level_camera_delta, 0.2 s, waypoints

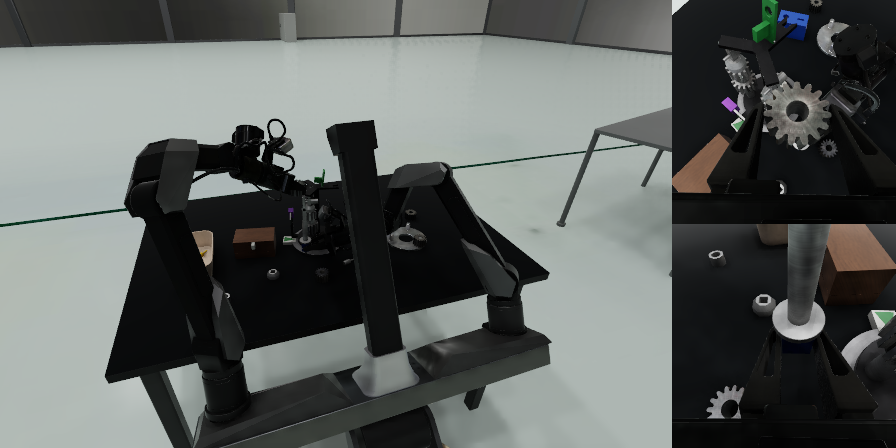R -86 600 844, -95 30 -2, -3 -2 100, 22. L -109 413 860, 58 54 62, 73 0 -68, 51. Camera 680, 0 53 85, 100 0 0

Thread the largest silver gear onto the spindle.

R500500500500500500478 L502488498506500498489
